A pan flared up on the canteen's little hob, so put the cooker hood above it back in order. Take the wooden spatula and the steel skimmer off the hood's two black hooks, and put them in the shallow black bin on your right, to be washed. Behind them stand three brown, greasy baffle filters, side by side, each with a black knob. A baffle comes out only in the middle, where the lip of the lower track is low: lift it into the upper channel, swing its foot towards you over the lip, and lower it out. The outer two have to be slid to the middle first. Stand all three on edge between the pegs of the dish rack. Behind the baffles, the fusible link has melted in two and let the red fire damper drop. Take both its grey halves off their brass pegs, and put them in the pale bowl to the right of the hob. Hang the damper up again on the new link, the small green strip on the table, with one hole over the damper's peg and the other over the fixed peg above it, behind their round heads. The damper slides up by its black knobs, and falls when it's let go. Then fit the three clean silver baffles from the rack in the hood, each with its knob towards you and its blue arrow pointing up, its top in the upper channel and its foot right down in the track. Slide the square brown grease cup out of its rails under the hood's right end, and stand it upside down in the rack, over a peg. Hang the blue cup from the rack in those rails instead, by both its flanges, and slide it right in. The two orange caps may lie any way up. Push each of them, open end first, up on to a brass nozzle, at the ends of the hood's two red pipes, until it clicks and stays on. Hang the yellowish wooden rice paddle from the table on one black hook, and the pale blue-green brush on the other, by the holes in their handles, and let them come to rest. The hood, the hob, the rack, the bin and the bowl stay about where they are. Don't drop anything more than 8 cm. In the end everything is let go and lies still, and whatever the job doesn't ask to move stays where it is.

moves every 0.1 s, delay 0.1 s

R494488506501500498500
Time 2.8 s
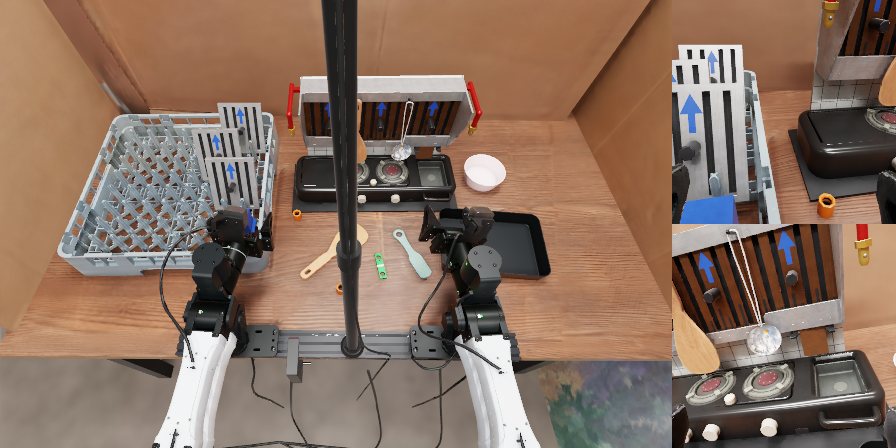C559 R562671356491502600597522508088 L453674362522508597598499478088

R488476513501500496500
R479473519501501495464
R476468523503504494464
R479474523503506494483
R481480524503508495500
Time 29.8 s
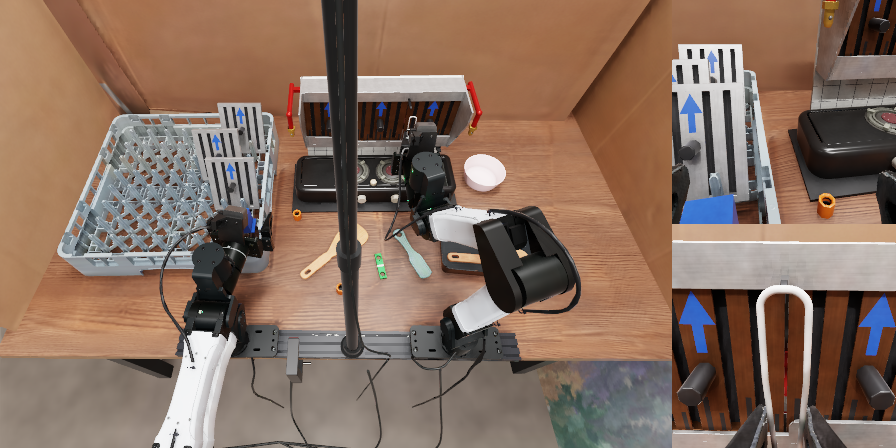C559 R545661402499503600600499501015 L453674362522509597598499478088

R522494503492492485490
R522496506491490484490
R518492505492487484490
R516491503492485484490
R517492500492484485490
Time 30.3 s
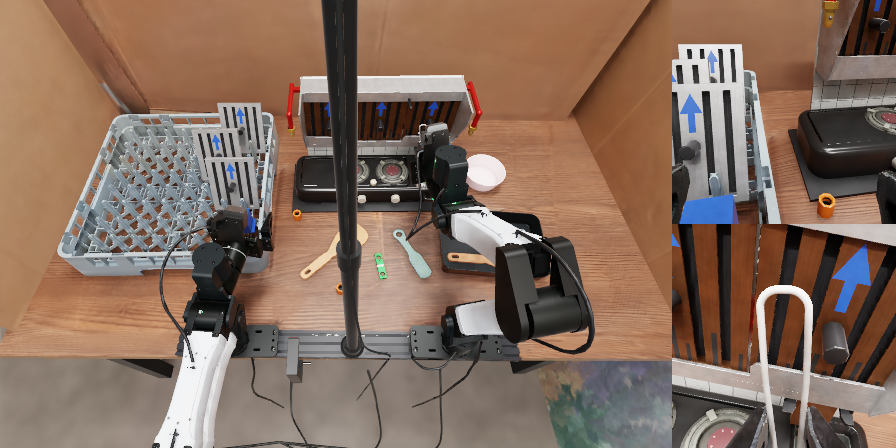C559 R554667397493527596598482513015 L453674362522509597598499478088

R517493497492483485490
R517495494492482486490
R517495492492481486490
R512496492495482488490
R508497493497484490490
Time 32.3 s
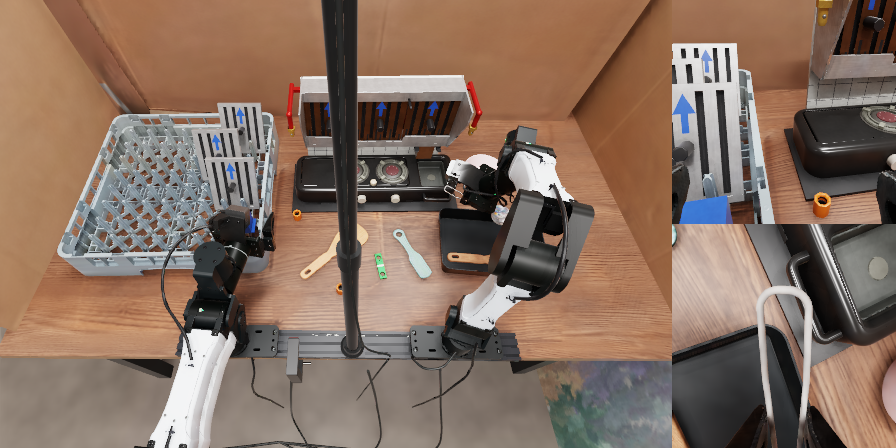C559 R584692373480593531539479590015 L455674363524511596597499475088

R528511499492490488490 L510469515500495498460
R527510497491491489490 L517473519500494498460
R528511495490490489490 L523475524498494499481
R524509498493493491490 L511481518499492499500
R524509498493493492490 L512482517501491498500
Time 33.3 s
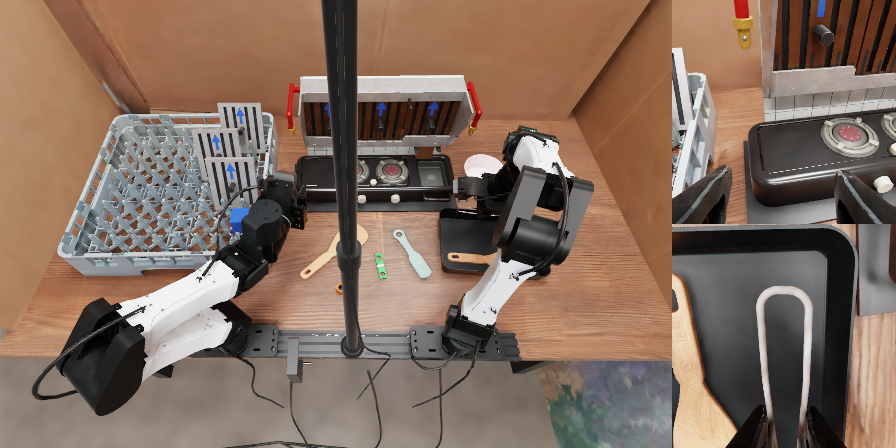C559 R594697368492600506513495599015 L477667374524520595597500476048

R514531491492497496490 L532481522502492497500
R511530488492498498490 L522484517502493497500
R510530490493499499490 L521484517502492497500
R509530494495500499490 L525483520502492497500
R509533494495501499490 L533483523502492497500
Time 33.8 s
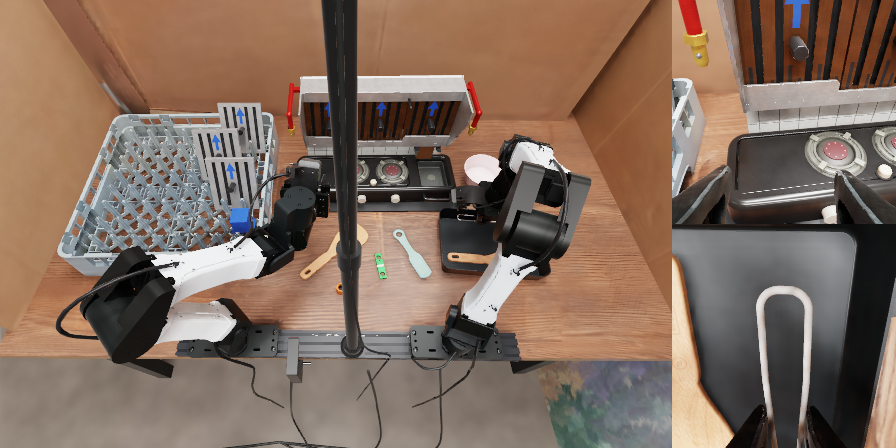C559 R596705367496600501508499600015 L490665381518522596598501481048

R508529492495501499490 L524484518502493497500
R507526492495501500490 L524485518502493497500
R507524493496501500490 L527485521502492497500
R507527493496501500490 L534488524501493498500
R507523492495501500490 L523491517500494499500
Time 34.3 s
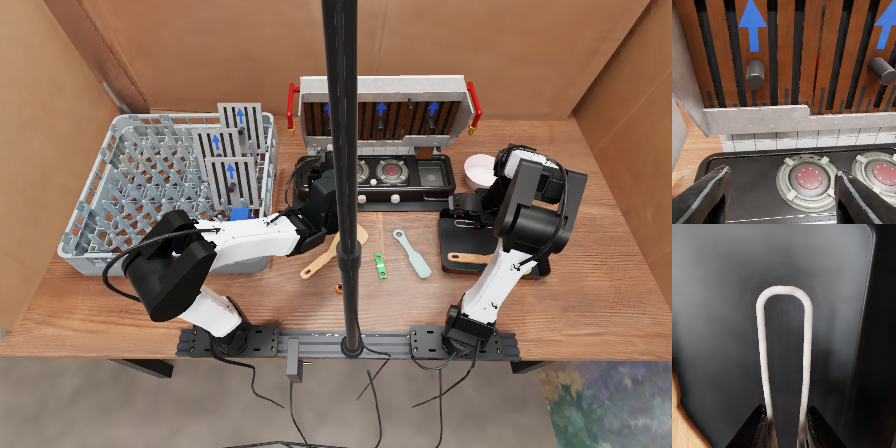C559 R597712367496600502508499600015 L503662388513522597599500487048

R506522492495501500490 L523490517501494498500
R507522493496502499490 L528488519502494498500
R507525492495502499490 L536489522502494498500
R506522491495502500490 L526492516501494499500
R506517492495502500490 L526493516501494498500
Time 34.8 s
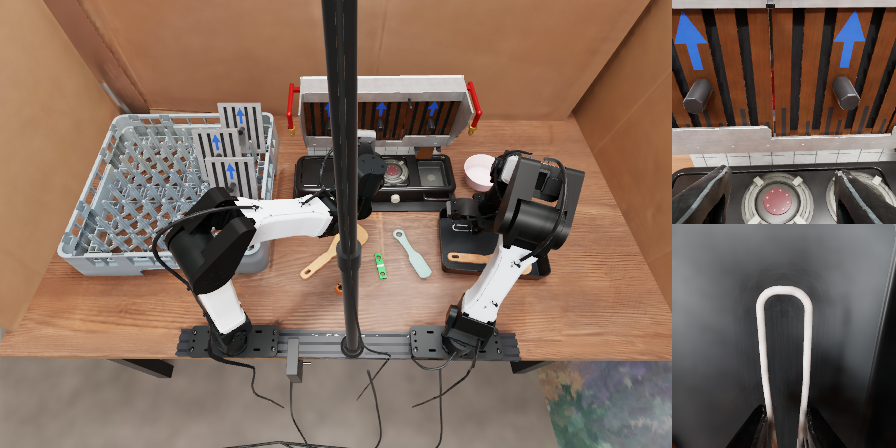C559 R597717367496600501508499600015 L515661395509522597600501491048

R506512493496502500490 L530492518502494498500
R507511494496502500490 L536493520502495498500
R507511494496502500516 L525498527502496499500
R507511494496502500516 L514499535502497499500
R506508496497501499513 L505498527501497499500
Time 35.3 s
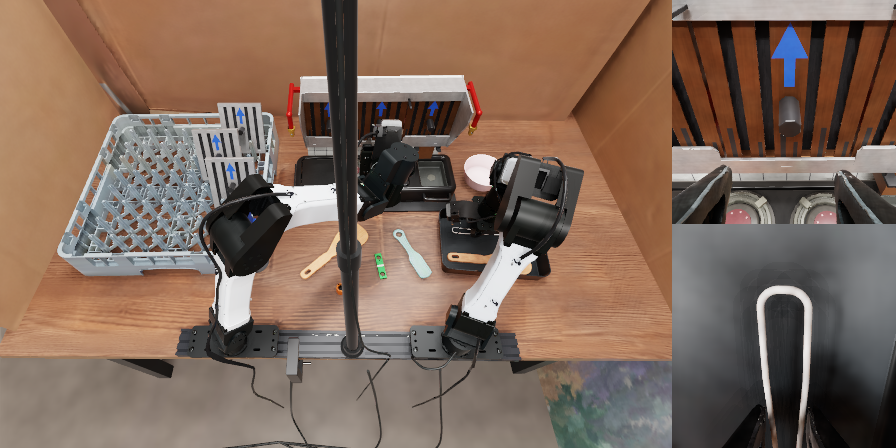C559 R597719365495600499508501600023 L529661403505522597600501494048

R506490503500500498500 L500499529
R506476509503500498500 L501499528
R506471513505500498500 L502501526
R506466514506500498500 L502504524
R505464511506500498500 L503503522
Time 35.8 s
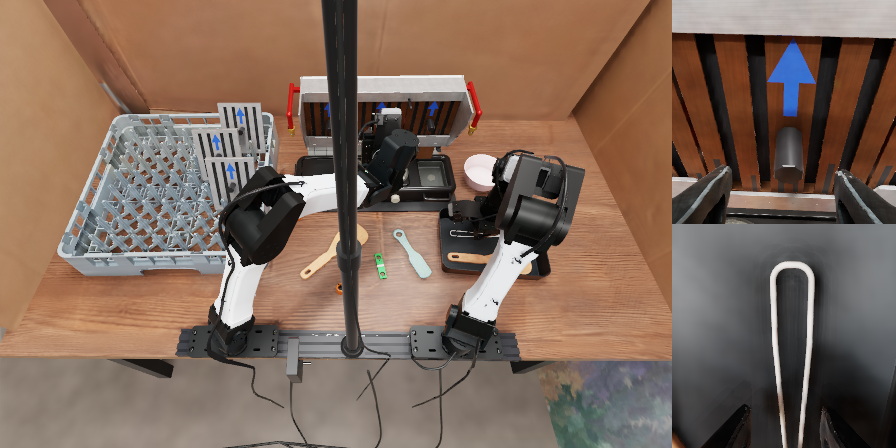C559 R598719365496600496509504599030 L528662412502522598600500498048

R504465510506500498500 L503502521
R504470509506500498500 L503501517
R501474507504499498500 L503499512
R499476505504499499500 L503497508
R498477505504499499500 L503496507
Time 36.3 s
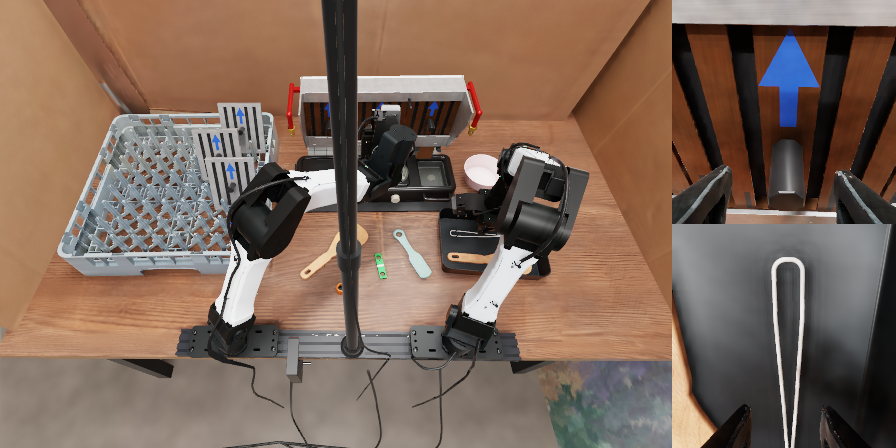C559 R598711365496600496509504599030 L529665417502523597600501498048

R497477505504499499500 L502496507
R497477506504499499500 L501498505
R496477506504499499500 L500500503
R497479507504499499500
R498481508504499499500
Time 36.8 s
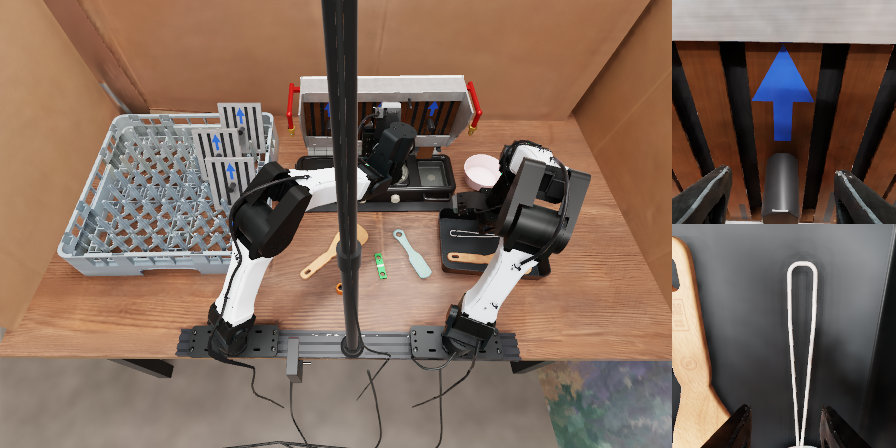C559 R598708364495600495509506599030 L529664419503522598600501497048

R498484509505499499500
R498485508505499499500
R498486508505499499500
R498486508505499499500
R498487507504499499500
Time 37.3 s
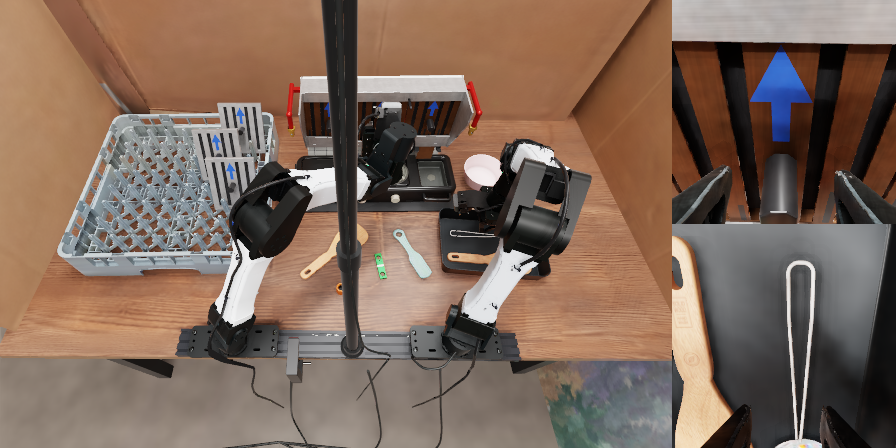C559 R598707364496600495510505599030 L529664419503521598600501497048

R497492505
R497497502
R498500500
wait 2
L499503501
L499505502
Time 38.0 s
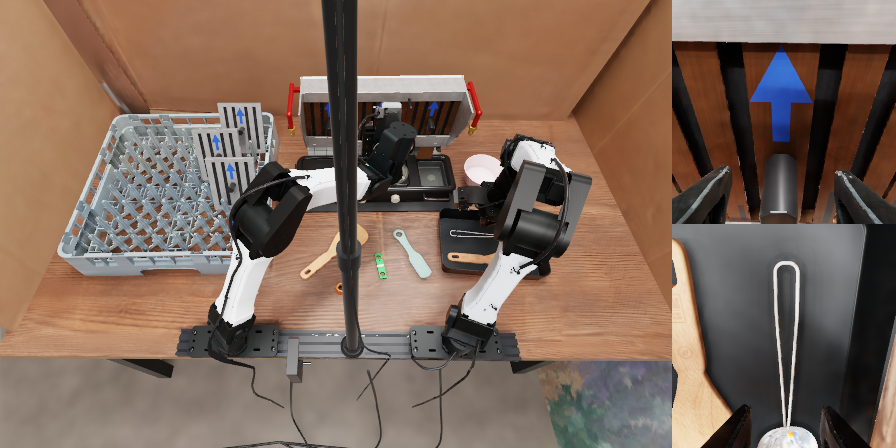C559 R598704366497600499509502600030 L530664419503521598600500497048

L499507502
L499507500
L500506499
L499504499
L499505499
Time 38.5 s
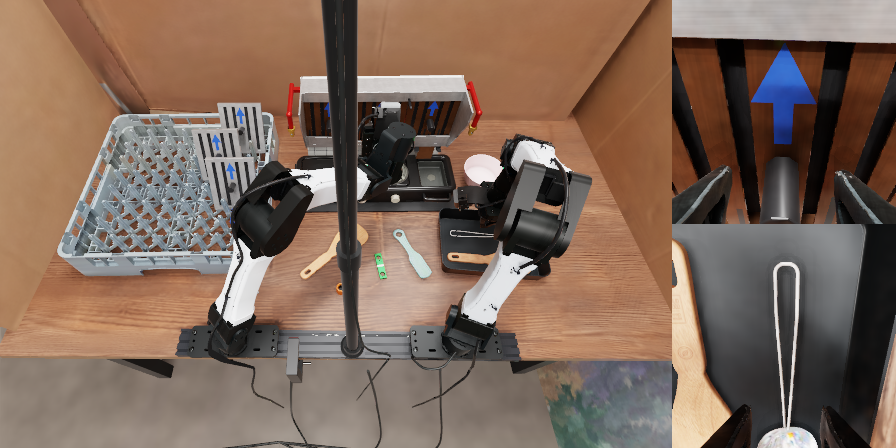C559 R598704366497600499508502600030 L529664419503521598600500497048

L499505499
L499505499
L499505498
L499505498
L499505498
L499505499
L499505499
L499504499
L499504499
L500502499
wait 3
L500500500500500501460
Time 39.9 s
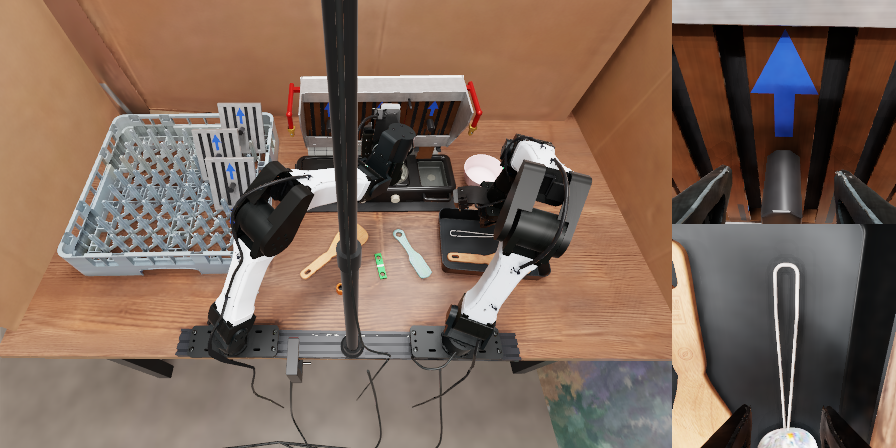C559 R598704366497600499508502600030 L529665419503521598600500497048

L500500500500500501460
L500500500500500501475
L500500500500500500484
L500500500500500500484
L500500500500500500484
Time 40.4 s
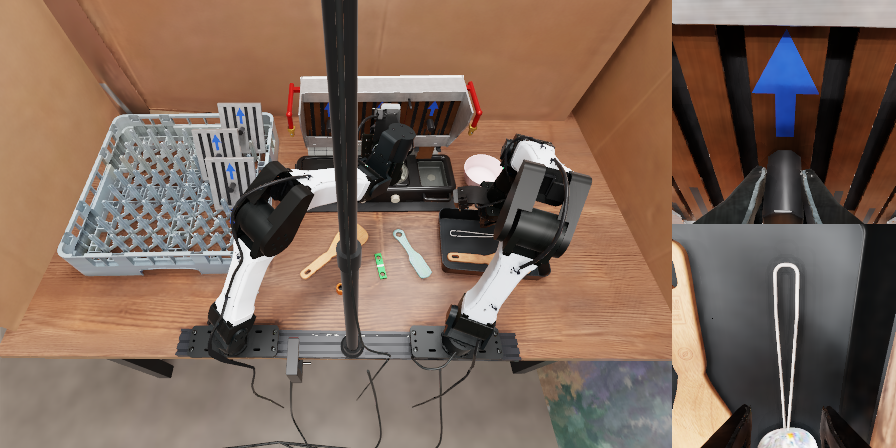C559 R598704366497600499508502600030 L529665419503521598600501497016

L500480500503500498490
L501460501506500495490
L501458501506500495490
L501456501506500495490
L501454501506500494490
L500451500506500494490
L500459500505500494490
L500465500505500494490
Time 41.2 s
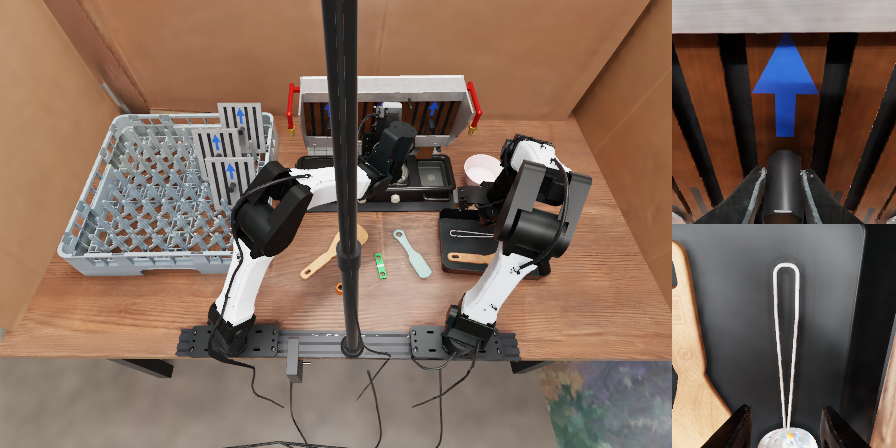C559 R598704366497600499509502600030 L529665419503523597600503497016

L500469500505500495490
L500472500504500495490
L500475499503500496490
L500478499503500496490
L500481499503500497490
L500484499502500497490
L500485499
L500485499502500498490
L500485499502500498490
L500485499502500497490
L500485499502500498490
L500485499502500498490
L500485499502500498490
L500486499502500498490
L500486499
L500486500502500497490
L500487500502500497490
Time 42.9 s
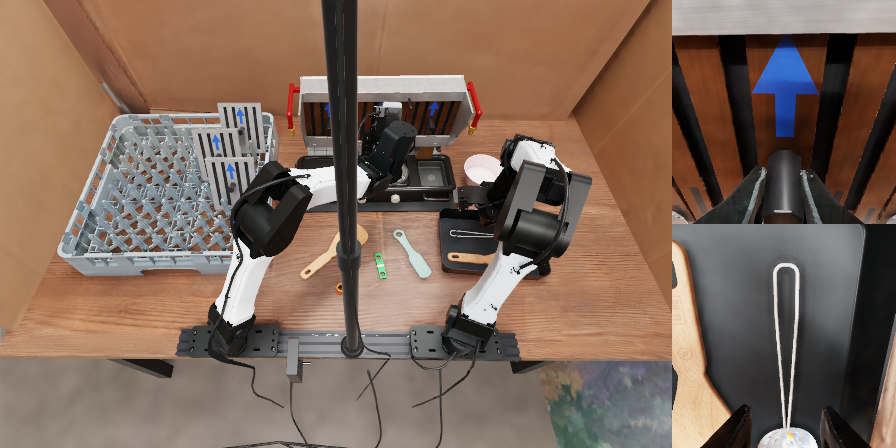C559 R598704366497600499509502600030 L529665419503523597600503497016

L500487500502500497490
L501487500502500497490
L501488500502500497490
L501489500502500497490
L501490500502500498490
L501495501
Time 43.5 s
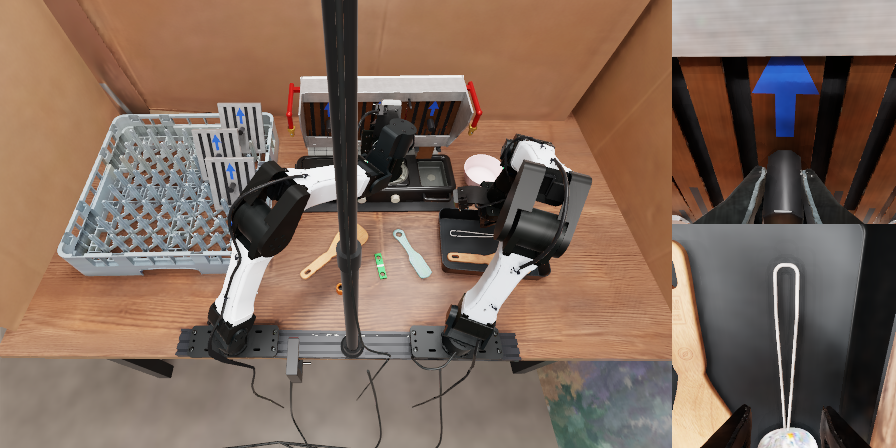C559 R598704366497600499509502600030 L529662419503522597600502497016

hold
hold
L500499500497500500490
L500499499493500500490
L500497498491500499490
L500496497491499497490
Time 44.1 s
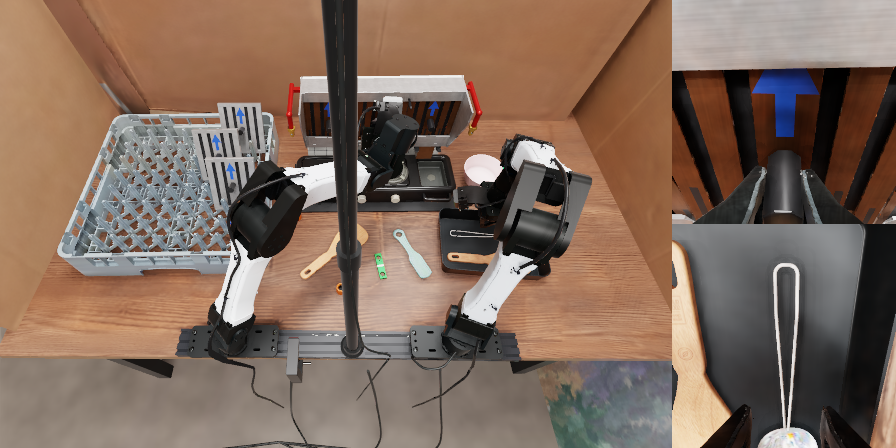C559 R598704366497600499509502600030 L529662419503526596600504496016

L501500497493500497490
L501503497495500497490
L500507498495500498490
L500510498494500499490
L500513499495500499490
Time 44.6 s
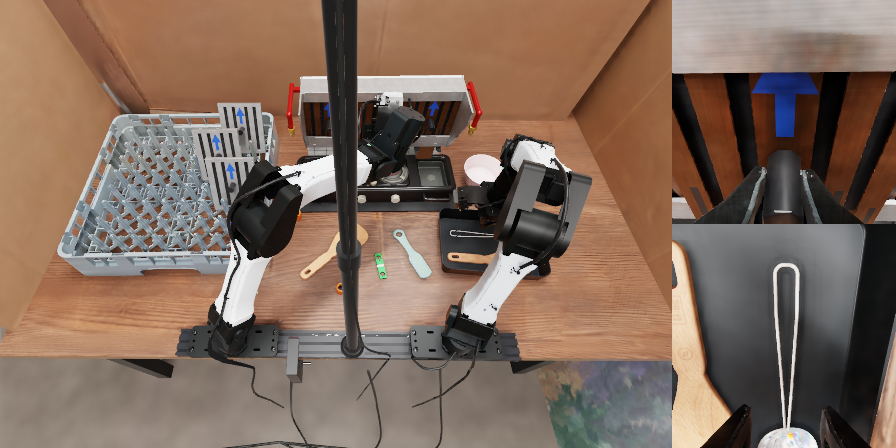C559 R598704366497600499509502600030 L529662418502536593600503496016

L499515499495500499490
L498518499495500501490
L498520499496499501490
L497520499496499502490
L496523499495499502490
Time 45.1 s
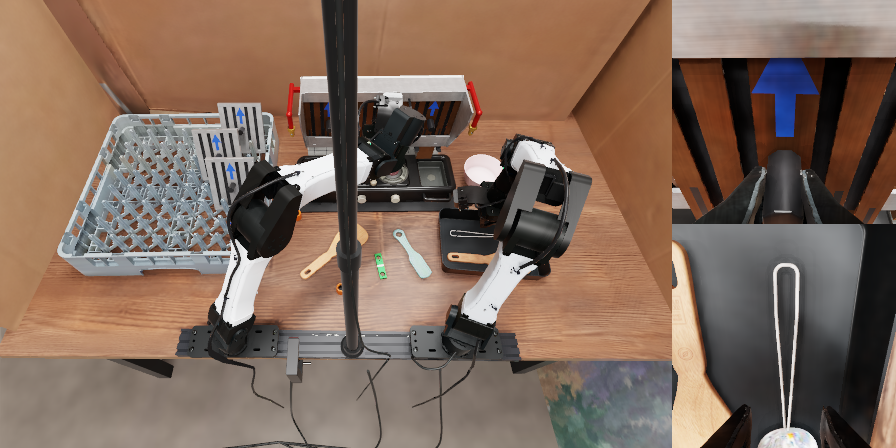C559 R598704366497600499509502600030 L530663417504539592600502496016

L496524498495499503490
L496525497495499503490
L497528496495499504490
L497530495494499504490
L498532493494500504490
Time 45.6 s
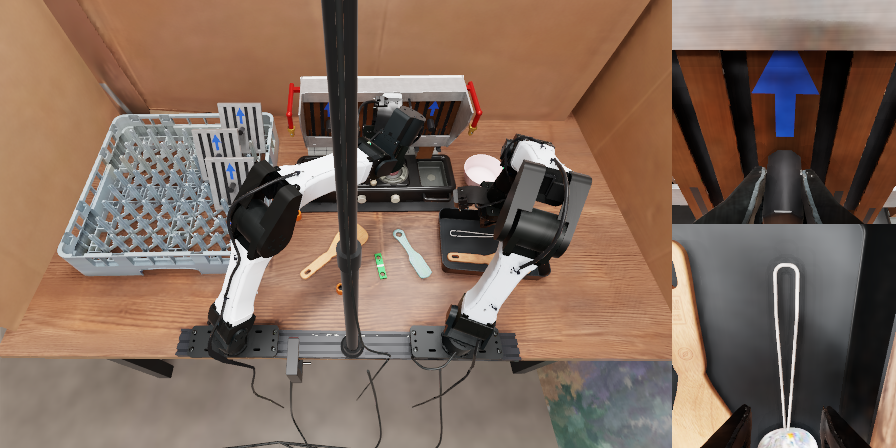C559 R598704366497600499509502600030 L530663417504540591600501495016

L497532494494500504490
L498534493494500505490
L498535491493500505490
L499537490493500505490
L500538489493500505490
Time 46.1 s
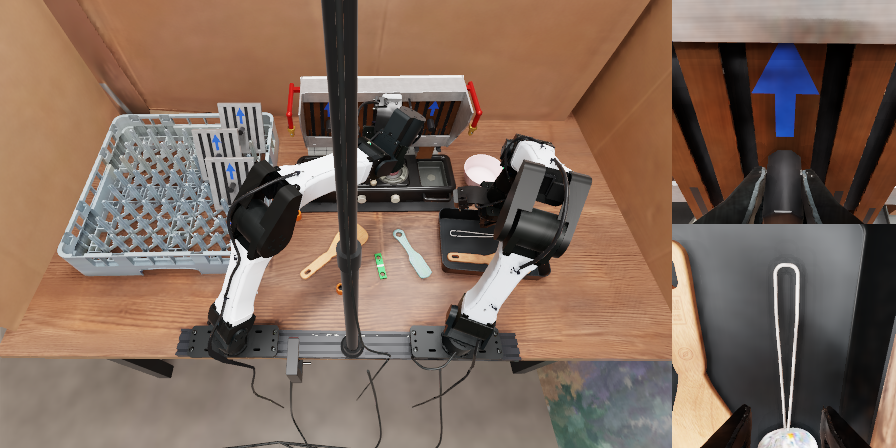C559 R598704366497600499509502600030 L530664417504541591600500495016

L499534491493500505490
L498531493494500505490
L497527495495500504490
L497523497496499504490
L496521499496499503490
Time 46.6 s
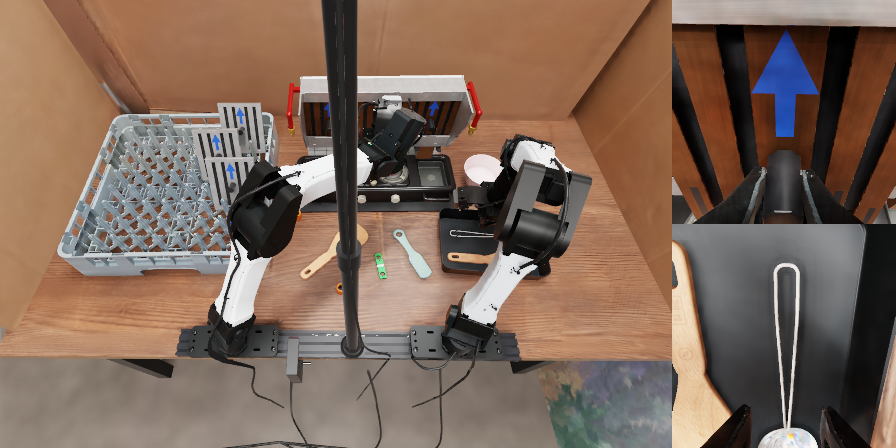C559 R598704366497600499509502600030 L530665416504542590600499496016

L495518500497499503490
L495516501497499502490
L496517500497499503490
L497517499497499503490
L497517499497499503490
L497517499497499503490
L497517499497499503490
L497517499497499502490
L497516499497499502490
L497515500498499502490
L498515500498500503490
L498515500498500503490
L498514500498500503490
L498511500
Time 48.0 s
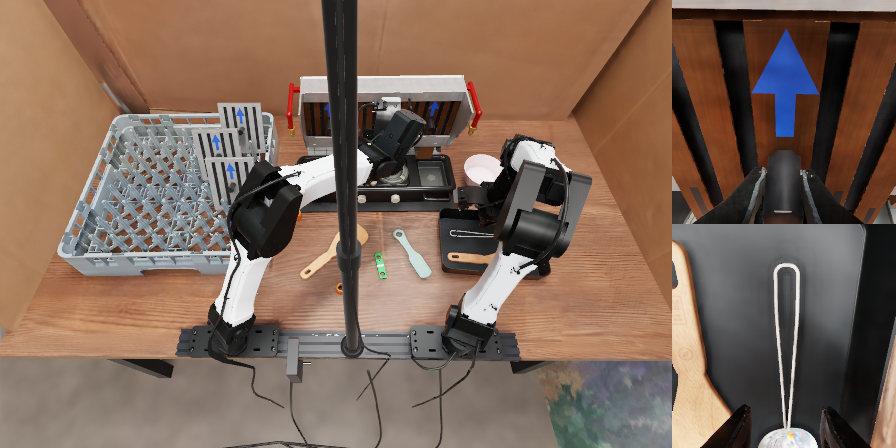C559 R598704366497600499509502600030 L529666416504543590600500496016

L499509501
L499507501
L499504501
hold
hold
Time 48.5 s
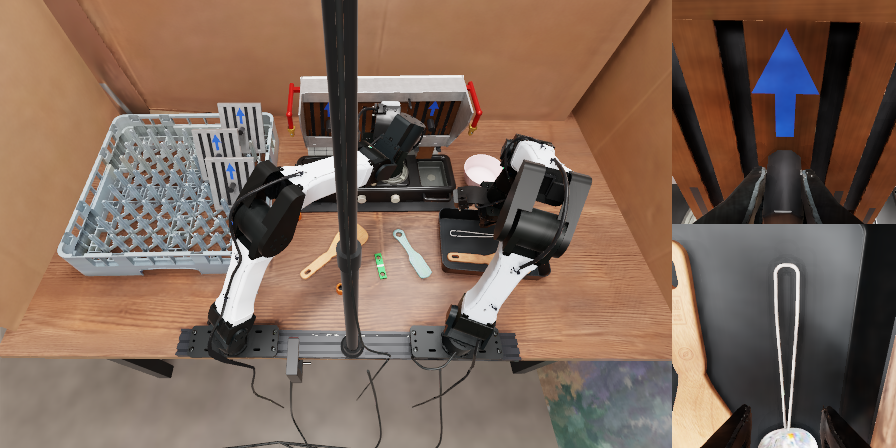C559 R598704366497600499509502600030 L529669415503544590600501496016

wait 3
L499494488502499499490
L498489475503498498490
L497489463503497498490
L500478455505498496490
L491465456509497495490
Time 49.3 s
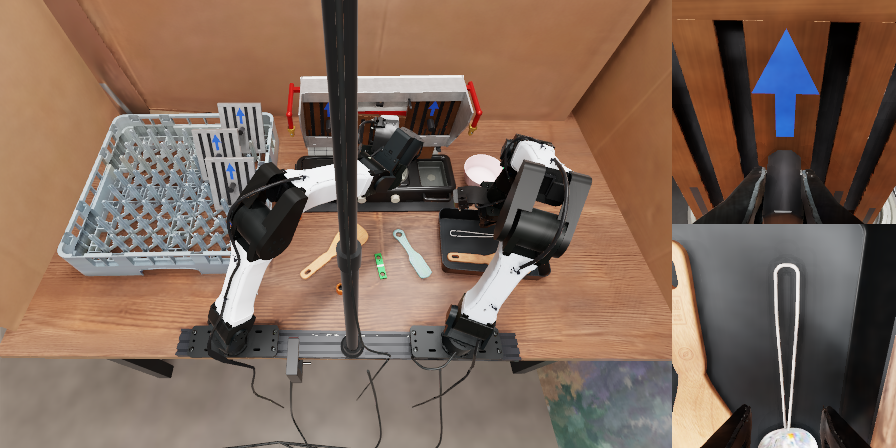C559 R598704366497600499509502600030 L528676409501547588600506496016

L479460461511496496490
L475463471510495498490
R494501503501501499500 L468467479509494499490
R488502507503503498500 L463471484509494499490
R484503510504504497500 L457473484508494500490
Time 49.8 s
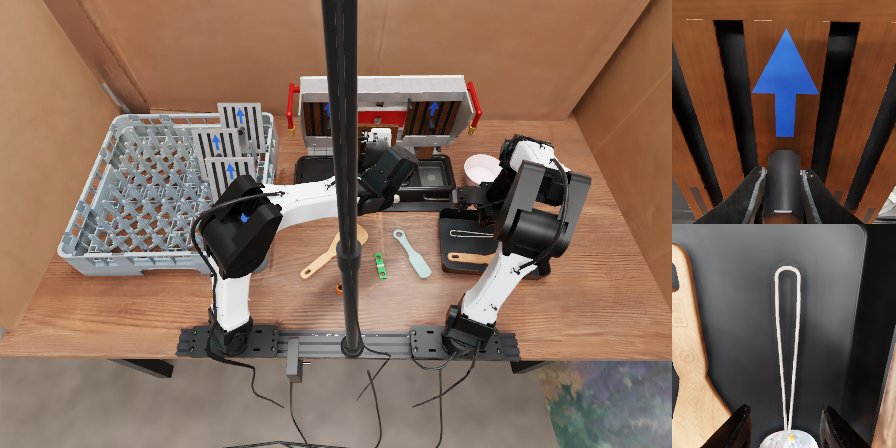C559 R596704366497600499508502600030 L520670397499540592600505499016

R490502508503504498500 L468474489507495500490
R489495508505507500500 L465473492507495499490
R486488511508509501500 L461474491507495499490
R480483514511511503500 L454475489507495500490
R484487512508509503500 L466475492507496499490
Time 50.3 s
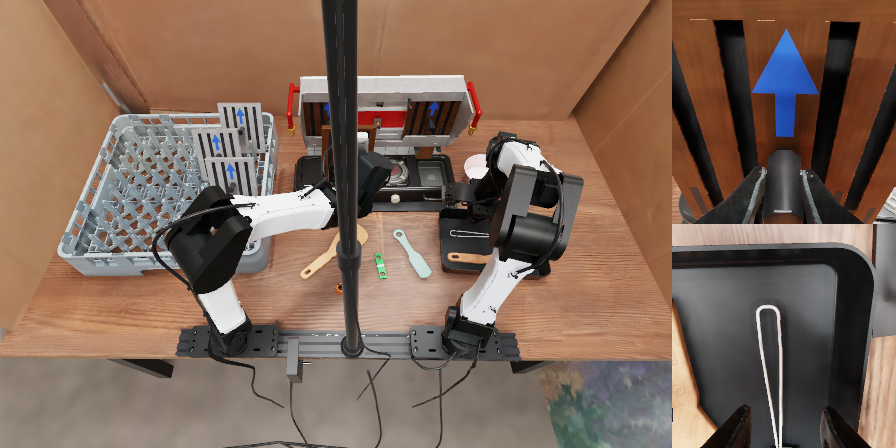C559 R591703368498600503513497599030 L508667394495535593600506503016

R483487508507510505512 L466477492506496499490
R480487507508510506512 L463481492505497499490
R476481507510511508506 L455481491506496499490
R482485506508509507500 L468481493505498498490
R481487505507509508500 L471483493504499498490
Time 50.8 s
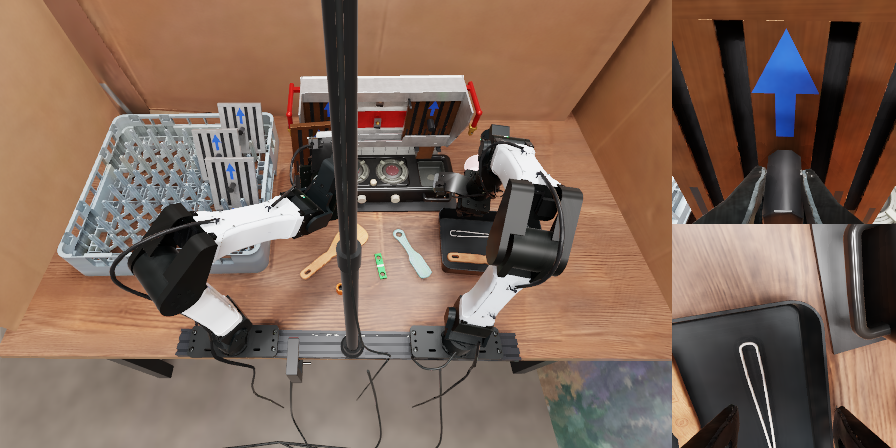C559 R582696372495598517525484596041 L490661392488528595599504511016

R479489504507509509500 L468486493504500498490
R475486504508510510500 L461487493505499498490
R480487505507508509500 L471486494505500498490
R479489504507508510500 L473488495504501499490
R477490504507509510500 L470490496503502499490
